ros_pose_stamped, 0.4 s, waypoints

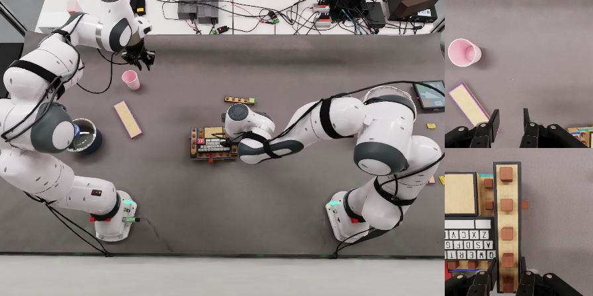R 262 -15 85, 1 1 -100, 4 -100 -1, 31. L 558 379 281, 0 0 -100, 0 -100 0, 34. Camera -154 26 1214, 34 1 -94, 1 -100 -1
right_pose: {position: {x: 0.2616, y: -0.0150, z: 0.0848}, orientation: {x: -1.000, y: -0.020, z: -0.003, w: 0.003}}
right_gripper: {position: 0.0315}
left_pose: {position: {x: 0.5581, y: 0.3791, z: 0.2809}, orientation: {x: 1.000, y: -0.001, z: 0.001, w: 0.002}}
left_gripper: {position: 0.0344}

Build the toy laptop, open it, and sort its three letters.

right_pose: {position: {x: 0.2584, y: -0.0197, z: 0.0665}, orientation: {x: -1.000, y: -0.019, z: 0.005, w: -0.009}}
right_gripper: {position: 0.0000}
left_pose: {position: {x: 0.5579, y: 0.3792, z: 0.2808}, orientation: {x: 1.000, y: -0.002, z: 0.000, w: 0.002}}
left_gripper: {position: 0.0342}
